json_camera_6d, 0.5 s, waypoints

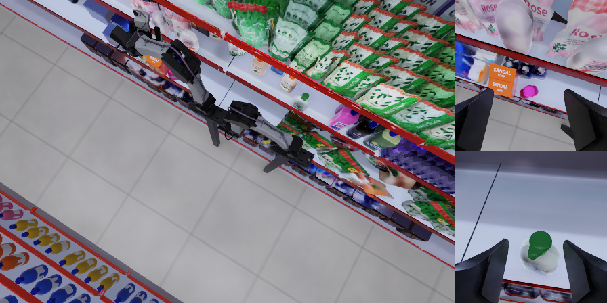R 109 -241 1484, 39 -86 33, 92 40 -5, 67. L -353 -540 1221, 22 -76 61, 97 24 -6, 86. Camera 1588, 0 -17 -99
{"right": {"position": [0.109, -0.241, 1.484], "rotation": [0.087, -0.319, -0.944, 0.916, 0.398, -0.050], "gripper": 0.067}, "left": {"position": [-0.353, -0.540, 1.221], "rotation": [0.101, -0.609, -0.787, 0.970, 0.235, -0.058], "gripper": 0.086}}

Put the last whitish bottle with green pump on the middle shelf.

{"right": {"position": [0.119, -0.239, 1.483], "rotation": [0.054, -0.327, -0.944, 0.912, 0.400, -0.086], "gripper": 0.066}, "left": {"position": [-0.352, -0.540, 1.220], "rotation": [0.101, -0.608, -0.788, 0.970, 0.236, -0.058], "gripper": 0.087}}
